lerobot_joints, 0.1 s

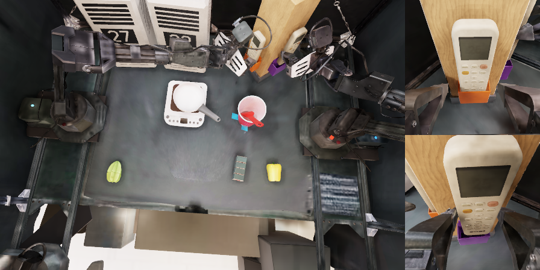R joints -35 -45 66 114 -22 -102, 226 -278 200, 75 46 -47, 52 -86 -2, 45. L joints 15 29 -9 52 22 -61, 225 -144 165, 48 -70 -53, -82 -57 1, 68. Camera -266 -15 873, 26 1 -97, 7 -100 1
{"right_j1.pos": -34.7, "right_j2.pos": -45.2, "right_j3.pos": 65.9, "right_j4.pos": 113.6, "right_j5.pos": -21.7, "right_j6.pos": -101.9, "right_grip.pos": 66, "left_j1.pos": 15.2, "left_j2.pos": 28.9, "left_j3.pos": -9.3, "left_j4.pos": 52.3, "left_j5.pos": 21.7, "left_j6.pos": -61.5, "left_grip.pos": 98}

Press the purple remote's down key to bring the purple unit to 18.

{"right_j1.pos": -34.6, "right_j2.pos": -46.4, "right_j3.pos": 64.1, "right_j4.pos": 118.2, "right_j5.pos": -22.4, "right_j6.pos": -107.0, "right_grip.pos": 0, "left_j1.pos": 15.2, "left_j2.pos": 28.6, "left_j3.pos": -9.2, "left_j4.pos": 52.4, "left_j5.pos": 21.7, "left_j6.pos": -61.6, "left_grip.pos": 100}
